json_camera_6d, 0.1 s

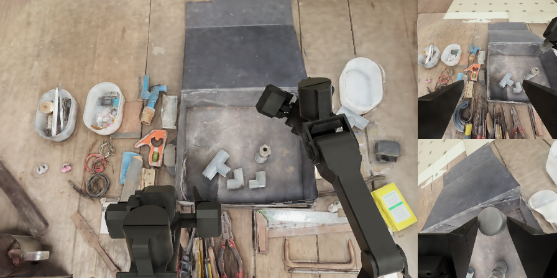R 188 -84 796, -10 -43 90, 90 35 27, 39. L -71 99 620, 2 -52 85, 100 -2 -3, 86. Camera 895, -5 -29 -96
{"right": {"position": [0.188, -0.084, 0.796], "rotation": [0.431, -0.830, -0.354, 0.897, 0.352, 0.269], "gripper": 0.039}, "left": {"position": [-0.071, 0.099, 0.620], "rotation": [-0.036, -0.854, -0.520, 0.999, -0.023, -0.032], "gripper": 0.086}}

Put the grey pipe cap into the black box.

{"right": {"position": [0.130, -0.081, 0.830], "rotation": [0.343, -0.877, -0.337, 0.923, 0.248, 0.295], "gripper": 0.000}, "left": {"position": [-0.071, 0.099, 0.620], "rotation": [-0.038, -0.853, -0.521, 0.999, -0.024, -0.033], "gripper": 0.086}}
